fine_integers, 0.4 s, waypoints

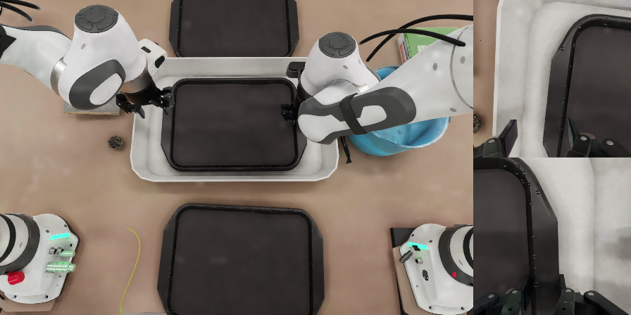R 364 -178 27, -1 -1 -100, 3 -100 1, 35. L 351 239 101, -2 -2 -100, 17 -98 2, 62. Camera 1 3 860, 28 1 -96, 2 -100 0
36435,-17811,2694,31340,420,-227,3529,35106,23930,10054,31093,2708,-414,6212

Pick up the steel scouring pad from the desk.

36641,-18021,2094,31407,392,-84,0,31334,31942,10398,28637,10469,-2220,6194
